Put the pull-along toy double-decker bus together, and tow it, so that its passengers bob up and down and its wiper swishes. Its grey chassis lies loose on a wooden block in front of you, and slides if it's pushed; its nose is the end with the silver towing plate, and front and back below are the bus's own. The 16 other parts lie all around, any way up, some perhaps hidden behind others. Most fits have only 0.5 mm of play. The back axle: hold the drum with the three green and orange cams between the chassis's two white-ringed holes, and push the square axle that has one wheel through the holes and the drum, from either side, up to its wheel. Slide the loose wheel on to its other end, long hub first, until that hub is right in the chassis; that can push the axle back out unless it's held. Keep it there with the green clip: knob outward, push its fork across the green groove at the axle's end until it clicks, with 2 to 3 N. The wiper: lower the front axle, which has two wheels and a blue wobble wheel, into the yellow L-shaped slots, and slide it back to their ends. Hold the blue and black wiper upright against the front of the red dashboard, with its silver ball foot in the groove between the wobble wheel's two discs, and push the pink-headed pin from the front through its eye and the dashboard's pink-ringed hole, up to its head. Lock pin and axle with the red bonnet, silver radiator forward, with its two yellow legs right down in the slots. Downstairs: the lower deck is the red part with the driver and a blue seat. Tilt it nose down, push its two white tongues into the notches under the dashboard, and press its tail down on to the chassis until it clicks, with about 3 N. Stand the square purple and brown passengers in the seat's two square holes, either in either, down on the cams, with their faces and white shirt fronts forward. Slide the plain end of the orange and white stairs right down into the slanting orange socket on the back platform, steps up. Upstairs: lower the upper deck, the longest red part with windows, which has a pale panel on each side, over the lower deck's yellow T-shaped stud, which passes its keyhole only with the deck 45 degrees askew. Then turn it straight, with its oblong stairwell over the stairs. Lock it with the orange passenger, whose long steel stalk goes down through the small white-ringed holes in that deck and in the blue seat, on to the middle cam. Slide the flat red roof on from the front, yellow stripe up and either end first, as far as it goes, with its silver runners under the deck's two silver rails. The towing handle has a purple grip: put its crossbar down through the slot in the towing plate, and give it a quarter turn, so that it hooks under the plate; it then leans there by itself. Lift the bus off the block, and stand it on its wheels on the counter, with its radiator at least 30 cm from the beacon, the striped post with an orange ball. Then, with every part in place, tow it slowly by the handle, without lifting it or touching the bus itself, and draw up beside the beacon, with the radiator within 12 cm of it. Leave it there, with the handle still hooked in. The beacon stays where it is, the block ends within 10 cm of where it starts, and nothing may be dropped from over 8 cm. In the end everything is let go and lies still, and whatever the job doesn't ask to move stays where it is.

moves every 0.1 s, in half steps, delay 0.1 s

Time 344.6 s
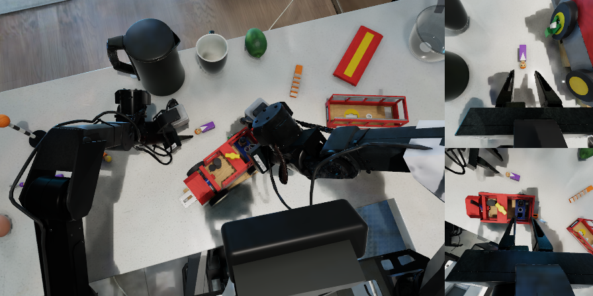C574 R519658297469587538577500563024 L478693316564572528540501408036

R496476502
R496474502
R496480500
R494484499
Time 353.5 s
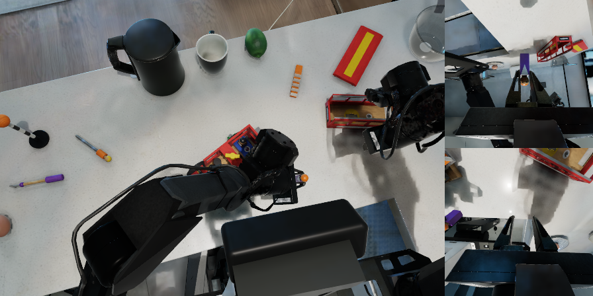C574 R586662295500600501597500525034 L547668279571569515490489599016

L519548494492492501490
L515540496494492501490
L516532498496490500490
L515530496496492500490
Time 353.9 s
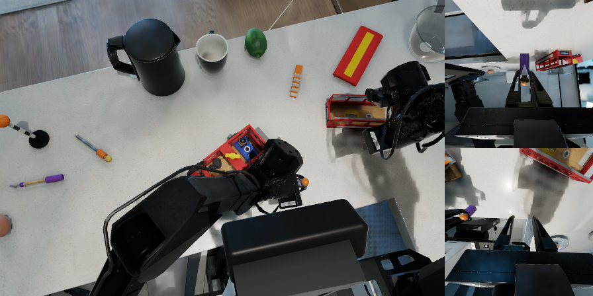C574 R586662295500600501597500525034 L550679279569571516483495598016

L511528493496494502490
L509522495
L510514497498496500490
L508512499
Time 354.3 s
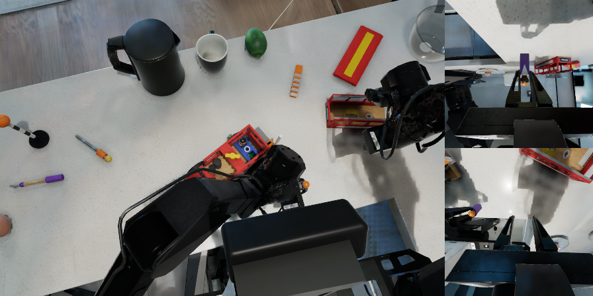C574 R586662295500600501597500525034 L551684278567572517479497598016

L508512499498496500490
L508512499
L508510497498496500490
L506506499
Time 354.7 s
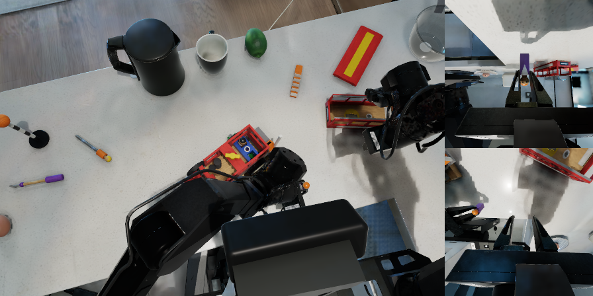C574 R586662295500600501597500525034 L552687278567572518476498597016

L504500498
L504496500
L504496500
L504496500
L504496500
L502496500
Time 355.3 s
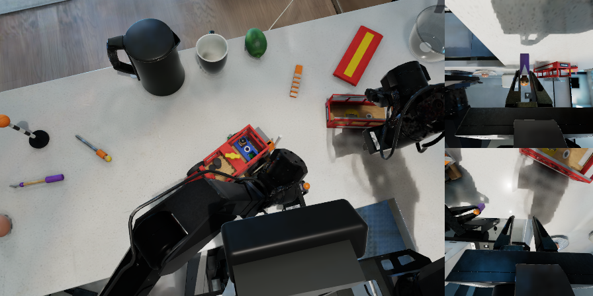C574 R586662295500600501597500525034 L553688277567572518475499597016

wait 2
L500512502
L498522504
L496528503
L496524502
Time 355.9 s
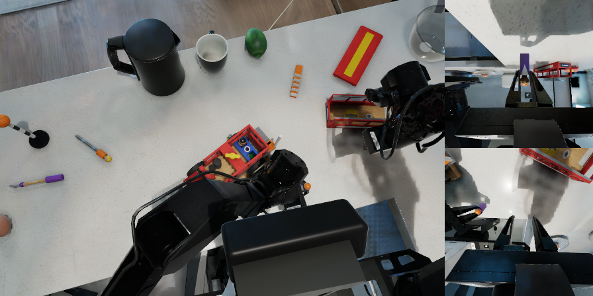C574 R586662295500600501597500525034 L554690277567572518475499597016

L493520505500500502490
L493518505
L493518505
L495518505
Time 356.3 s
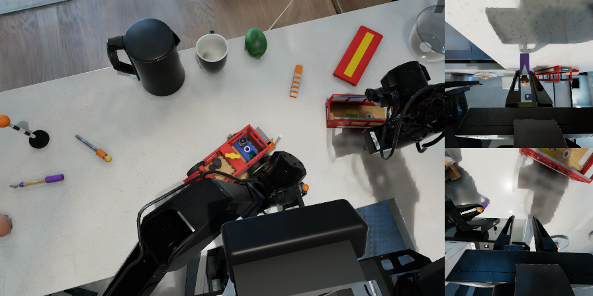C574 R586662295500600501597500525034 L553693277567572518475499597016

L495514505
L496510503
L495504505
L497500506
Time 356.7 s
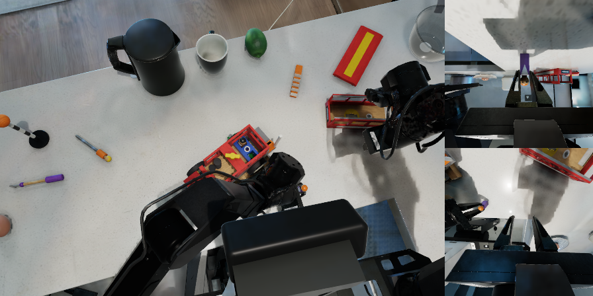C574 R586662295500600501597500525034 L553695277566573517475499597016

L495500505
L495502505
L498502504
hold
hold
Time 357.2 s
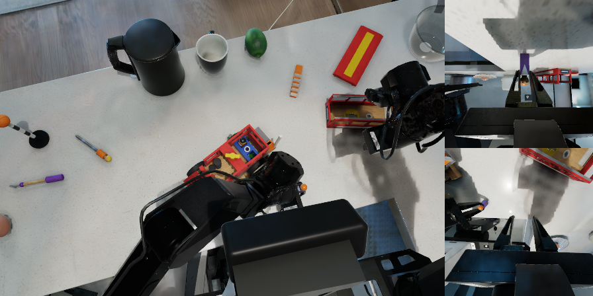C574 R586662295500600501597500525034 L553695278567572518475499597016

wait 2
R498500500500498502500 L500498496500502502520
L503496494500502502520
R475514487 L505496495500500502516
R453528474 L502496496
R440536463 L503496494
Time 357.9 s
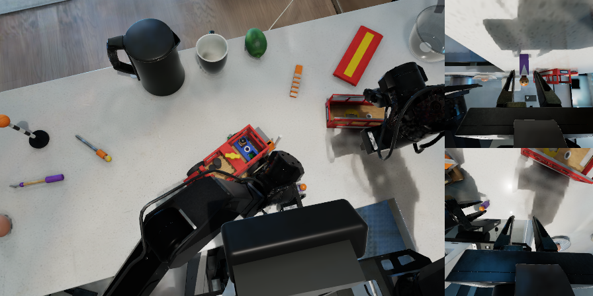C574 R583664295499600502597500524034 L552695278566573518475498597035

R438538460 L487482492
R438536460 L469468488
R440536463 L461460489
R440536463 L457454491
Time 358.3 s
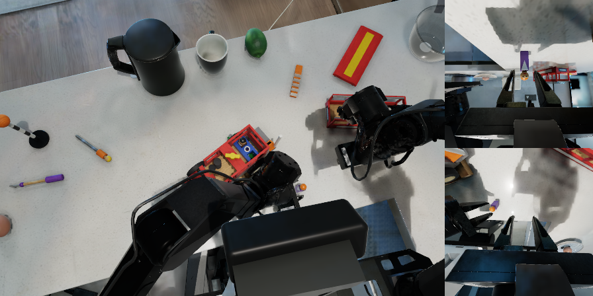C574 R572670288499600501597501524034 L549691277566573518476499597035

R438536462 L451452490
R440534463 L451450490498500500500
R440534463 L451446492
R440536463 L446446494
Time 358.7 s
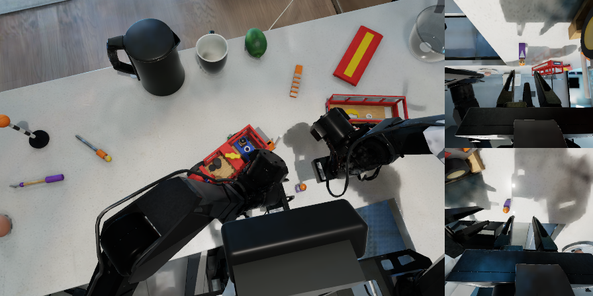C574 R560677282499600501597501524034 L541682275566573517476499597035

R440536461 L444444493
R463524473 L464464496
R485510488 L463468491
L452466484
